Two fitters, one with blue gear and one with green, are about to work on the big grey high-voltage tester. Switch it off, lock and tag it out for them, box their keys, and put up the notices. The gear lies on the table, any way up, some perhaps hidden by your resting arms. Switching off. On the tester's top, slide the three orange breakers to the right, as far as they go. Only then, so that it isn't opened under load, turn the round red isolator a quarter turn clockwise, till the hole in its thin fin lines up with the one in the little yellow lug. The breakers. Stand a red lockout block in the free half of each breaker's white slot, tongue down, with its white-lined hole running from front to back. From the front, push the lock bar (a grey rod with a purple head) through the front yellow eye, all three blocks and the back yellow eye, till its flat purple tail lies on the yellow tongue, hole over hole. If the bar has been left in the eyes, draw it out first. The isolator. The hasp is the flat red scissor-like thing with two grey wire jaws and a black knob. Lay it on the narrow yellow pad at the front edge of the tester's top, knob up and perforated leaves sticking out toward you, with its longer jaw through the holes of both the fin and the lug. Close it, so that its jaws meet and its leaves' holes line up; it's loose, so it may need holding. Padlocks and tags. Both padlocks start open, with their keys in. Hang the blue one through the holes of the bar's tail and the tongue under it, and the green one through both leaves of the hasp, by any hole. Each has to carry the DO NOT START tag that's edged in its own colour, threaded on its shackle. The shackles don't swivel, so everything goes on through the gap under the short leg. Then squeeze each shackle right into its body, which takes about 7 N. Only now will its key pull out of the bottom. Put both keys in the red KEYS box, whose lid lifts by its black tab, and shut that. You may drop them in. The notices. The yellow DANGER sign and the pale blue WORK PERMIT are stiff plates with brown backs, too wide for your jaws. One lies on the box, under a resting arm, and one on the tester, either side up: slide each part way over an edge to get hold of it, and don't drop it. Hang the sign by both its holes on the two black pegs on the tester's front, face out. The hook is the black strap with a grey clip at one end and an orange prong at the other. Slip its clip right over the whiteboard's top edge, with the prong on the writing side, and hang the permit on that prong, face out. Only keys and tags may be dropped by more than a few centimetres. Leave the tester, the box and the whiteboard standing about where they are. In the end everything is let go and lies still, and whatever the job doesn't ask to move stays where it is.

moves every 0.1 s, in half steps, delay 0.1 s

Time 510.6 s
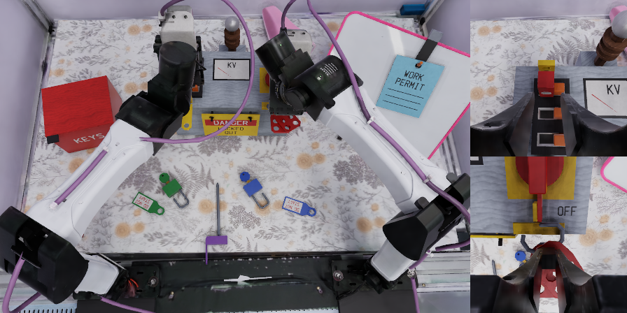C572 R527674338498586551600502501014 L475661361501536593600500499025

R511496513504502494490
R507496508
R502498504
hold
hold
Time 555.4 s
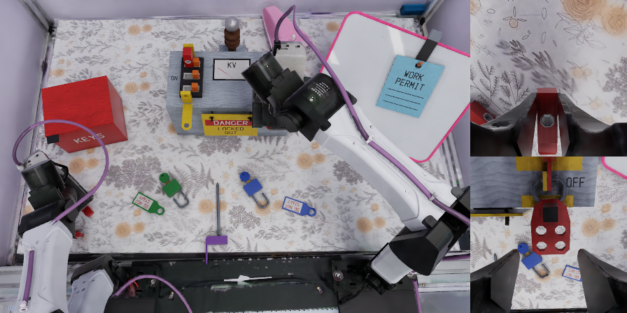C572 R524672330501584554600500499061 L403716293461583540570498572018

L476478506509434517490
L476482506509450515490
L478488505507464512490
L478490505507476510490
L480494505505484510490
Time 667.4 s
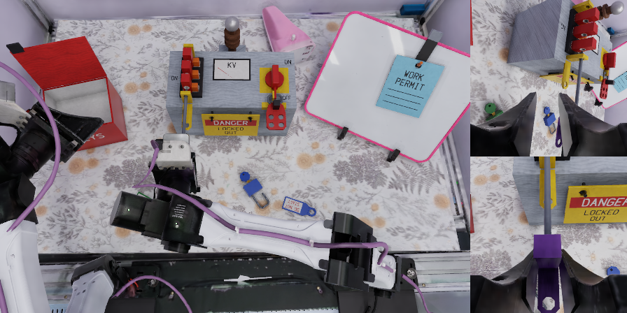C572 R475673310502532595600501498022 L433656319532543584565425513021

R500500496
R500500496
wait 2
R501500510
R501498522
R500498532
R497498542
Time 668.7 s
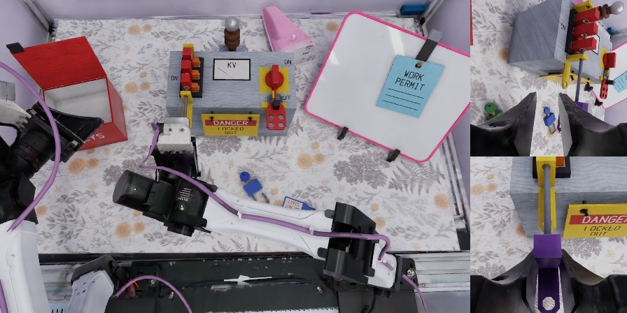C572 R475673320502532595600500498022 L433656319532543585565425513021

R497498548
R497498548
R495500550
R495500552
R495500554
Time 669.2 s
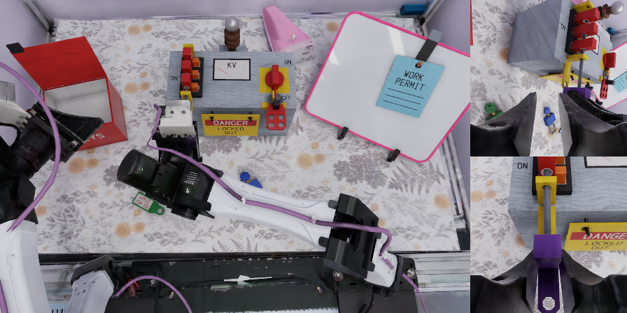C572 R475673326501533594600500499022 L433656319532543585565425513021

R494500556
R494500558
R493500550
R493500550504502502490
R495500546
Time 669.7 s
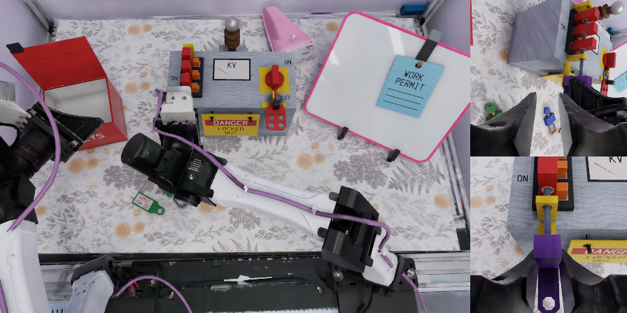C572 R475673332500534594600499500022 L433656319532543585565425513021

R495500546504502504490
R493500546504504506490
R493500546504504506490
R493498546504504506490
R493498544504502504490
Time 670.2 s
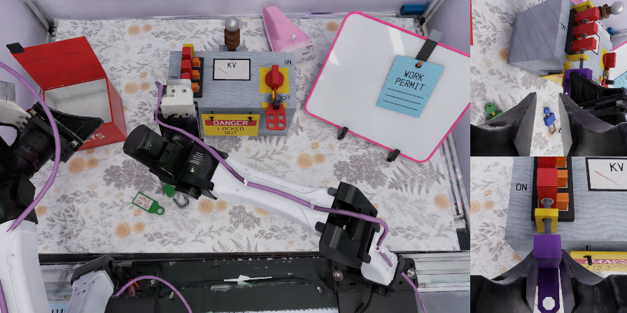C572 R475673336500533594600499500022 L433656319532543585565425513021

R494498538
R494498534
R494498528504504504490
R494498526502504504490
R494498526502504504490
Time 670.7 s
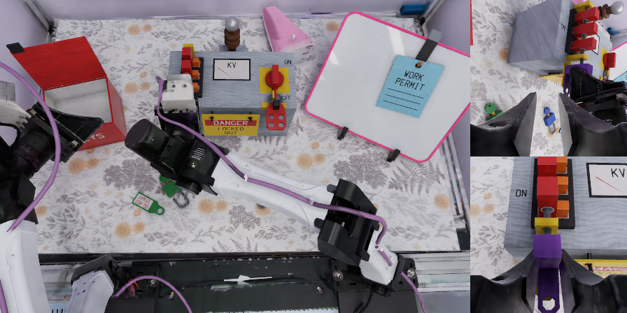C572 R475673337500533594600499500022 L433656319532543585565425513021

R494498526502504504490
R495498522502502506490
R493498512
R494498502
R494498500
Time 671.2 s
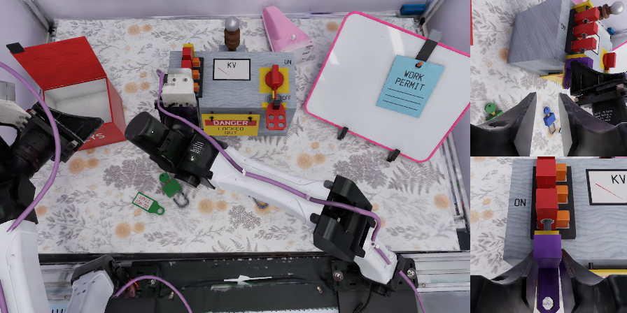C572 R475673341501533594600500499022 L433656319532543585565425513021

R494498500
R494498500
R494498500
R494498500
R496498500
R496498500
R496498500
R496498500
R496498500502500502515 L504506500500504504540
R496498500502500502515 L506512500499508510540
R497486490502500502513 L512524501497516520540
R504482472498500494500 L518538501496522530521
R509470454497500492500 L526548498495532540516
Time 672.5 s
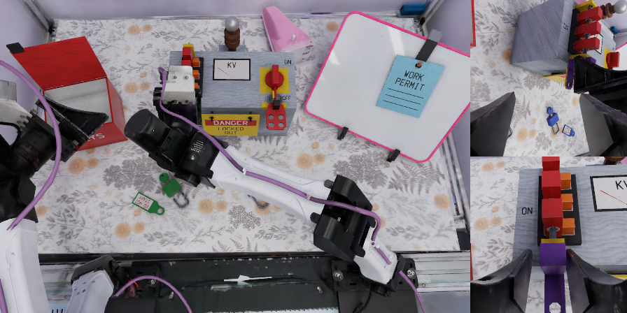C572 R474670342500530595600505498035 L433658320533545583569428511073

R516458443495500490500 L529552492495536544507
R536452436495500490500 L523550489495538546500
R558442436495502492500 L519548487495536546500
R568442446494502494500 L515538487496530538500
R589444458494508494500 L515528487498530534500
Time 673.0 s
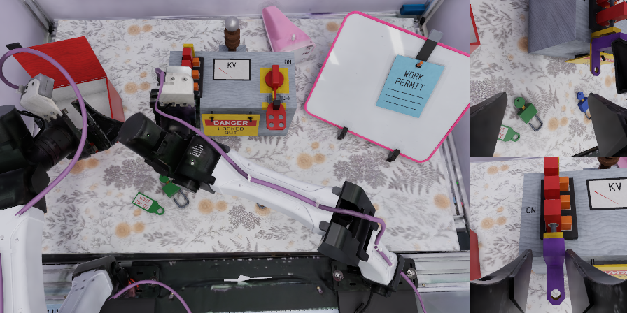C572 R476661337500530595600507498035 L438667319537555574584446498080

R600460464495510490500 L513524487500530532500
R614480469493512486500 L515524489500532532500
R590498472493510484500 L513516491500524526500
R596496476493512484500 L511514491500524526500
R602494476493514484500 L511514489500526526500
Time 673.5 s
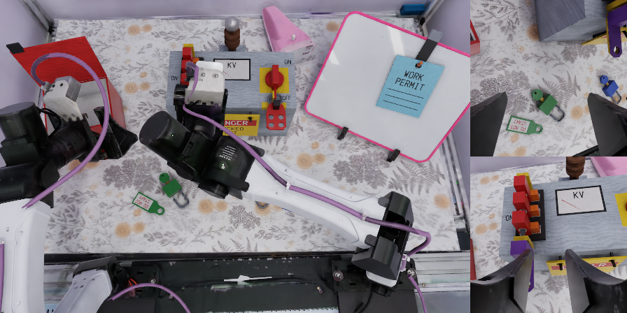C572 R488652334503529596599510493035 L440672318539561569590459486080

R616500471491514481500 L513518489498530528500
R628494470493516482500 L517524487498536532500
R630490468493516484500 L517526485500540536500
R602498470493512484500 L513514489502534530500
R582506471493510484500 L513514487502536532500
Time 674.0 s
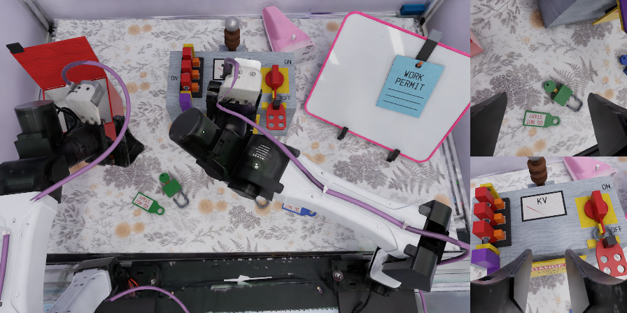C572 R503649332511530595599508486035 L443677317540568561592471472080

R566516474493508484500 L513518487502540534500
R554524475491506481500 L515522485500546536500
R545522479491504481500 L515522483502550538500
R539514480493504484500 L513520483502552538500
R535514480493504486500 L513516483502554538500
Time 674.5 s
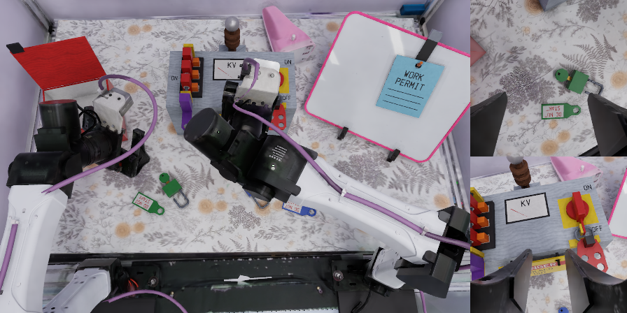C572 R509649331514531594598507483035 L445683314540576551585489449080

R535512480495504486500 L513514483502554538500
R533512480495502486500 L511512483502554536500
R531512482495502486500 L511510483502554536500
R523510485495502488500 L511508483502556534500
R513508491497500490500 L511508483502556534500
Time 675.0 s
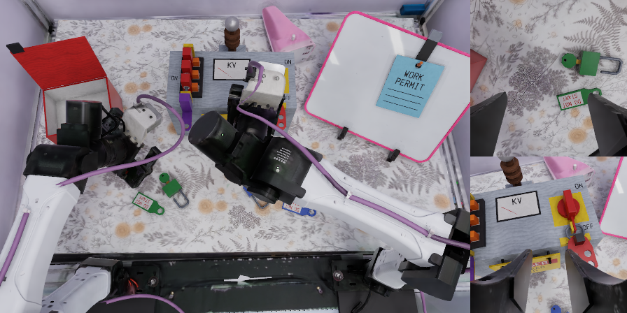C572 R512650329516531594598504482035 L448688312538583540569503428080

R504508494496500494500 L511508483502556534500
R500506498 L511508481502558532500
R500504500 L511508483500558532500
R496502502 L511508483500558530500
R496502502 L511508483498558530500
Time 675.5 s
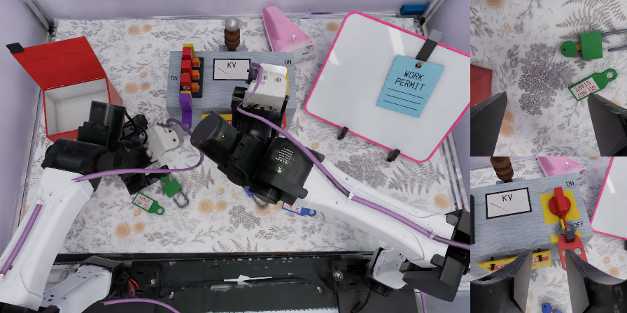C572 R514650328518532593598500481035 L451692310533590528538515409080

R496500502 L511506483498560530500
R496500502 L511506481498560530500
R496500502 L511504481498560528500
R496500502 L509502481498560528500
R496500502 L509502479496560528500
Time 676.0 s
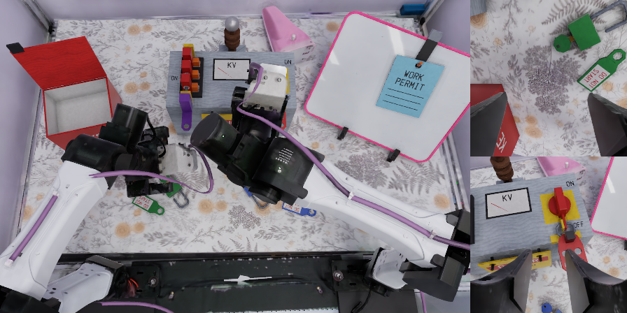C572 R514650328518532593598500481035 L454695308526595519505518402080

R496500502 L509502479494560528500
R496500502 L511500479494560526500
R496500502 L509498479494560526500
R496500502 L510498477494562526500
R496500502 L510500477492562526500
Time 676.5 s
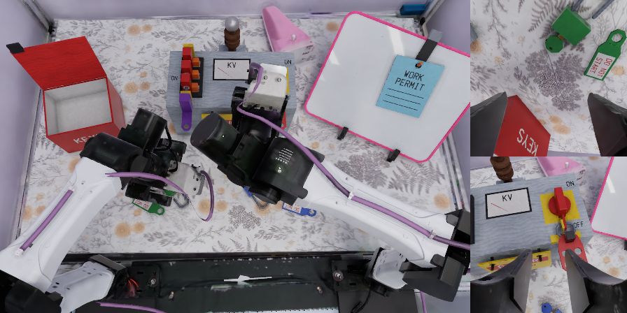C572 R514650328518532593598500481035 L456697305518598511470516406080

R496500502 L512506477492562526500
R496500502 L509508479490562523500
R496502500 L511518479490562523500
L510528477490562523500
L508540476489554521500
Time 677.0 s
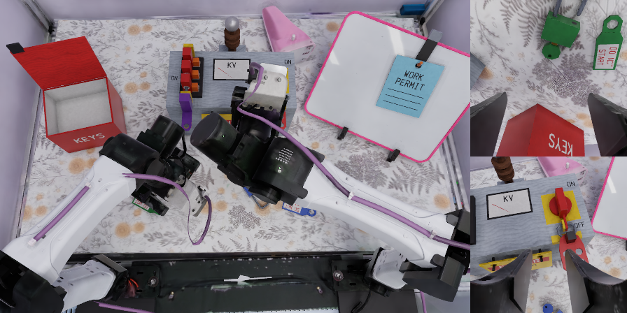C572 R514650329518532593598501481035 L460700304509599505439509421080

L504546476489544519500
L499546478489534517500
L499540480491528513500
L499526482493522510500
L495522482494516508500
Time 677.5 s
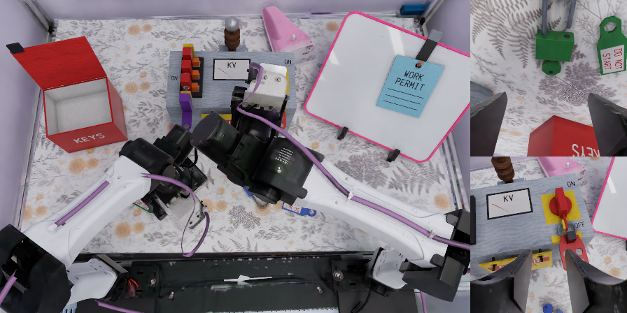C572 R514650329518532593598501481035 L461708303503600501426503433080

L495520484494512508500
L493524482492510507500
L493526480492508507500
L493526480492508507500
L493520480492508505500
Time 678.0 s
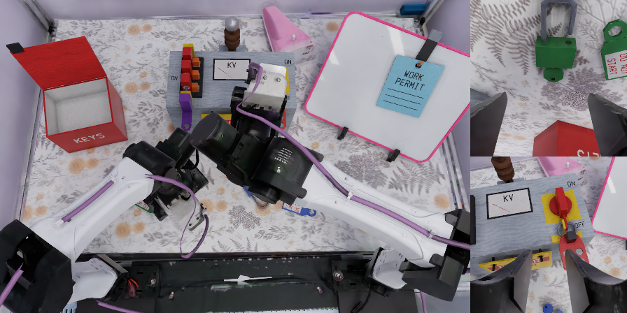C572 R514651329518532593598501481035 L461711303503600502424503435080

L493514480492508505500
L493508480492508505500
L493506480492506507500
L493506478492506507500
L491506477490506507500
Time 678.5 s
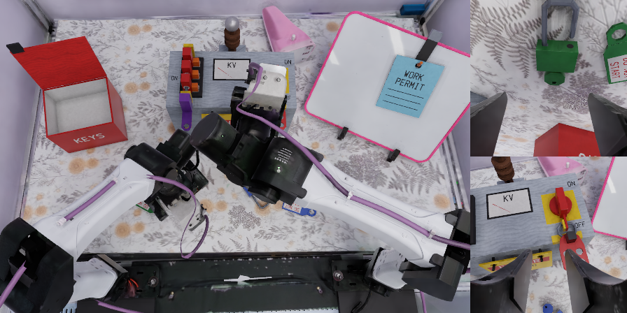C572 R514651329518532593598501481035 L462712303503600503424504435080

L493506480492506505500
L491506481492504505500
L493504486494502504500
L495502490
L496500494
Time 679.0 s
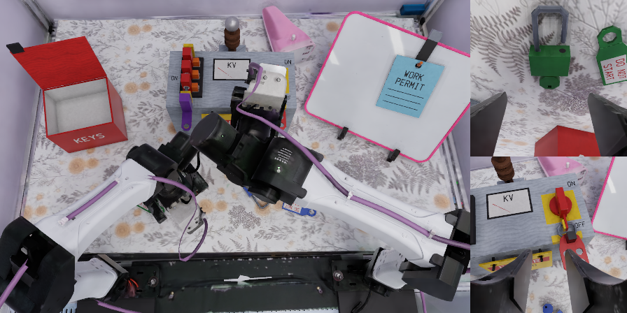C572 R514651329518532593598501481035 L461713301501600500422501437080

hold
hold
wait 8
L502514504
L502530506502500502500
L502540506
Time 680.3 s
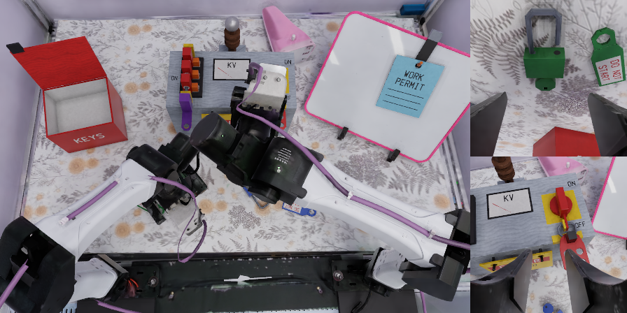C572 R514650329518532593598501481035 L460713300500600499422499437080

L503542510
L505532512
L507524514506500500500
L505522514506500500500
L503520512
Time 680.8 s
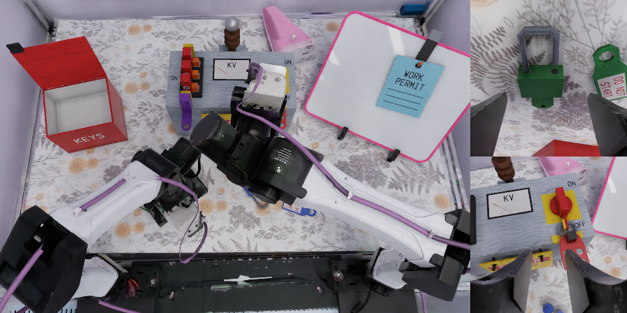C572 R514650329518532593598501481035 L460720300499600498422498437080

L501522510
L503520510
L503520510
L503514510
L501510508
